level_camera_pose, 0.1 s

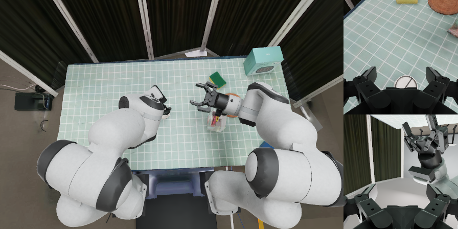R 106 844 373, -94 -1 33, -33 0 -94, 85. L -36 988 382, 47 81 34, 56 2 -82, 85. Camera 1127, 0 95 30, 100 0 0
R527711343406499533467500406085 L491747345547581534556502418085

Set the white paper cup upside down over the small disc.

L491742342538589526556500417085
